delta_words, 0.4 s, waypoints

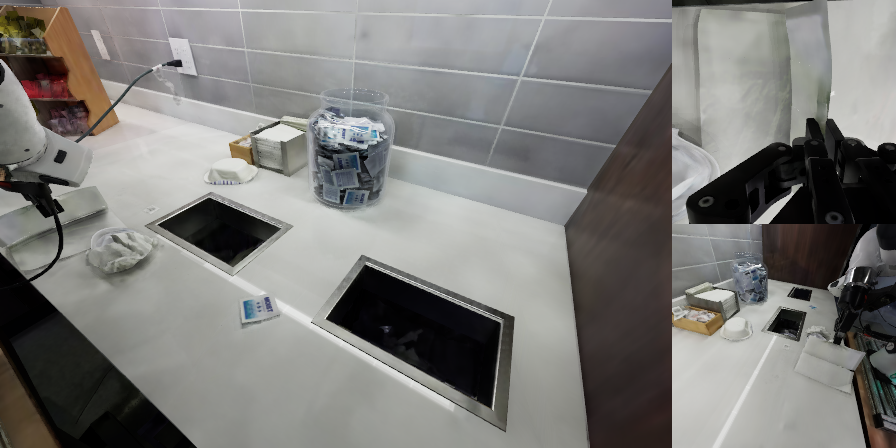R -546 292 434, -53 75 40, -61 -67 44, 9. Camera 400, 2 61 79, 100 -3 0

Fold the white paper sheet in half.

R right 39 down 44 near 16 tipnear 1 cw 1 tipright 1 close 9
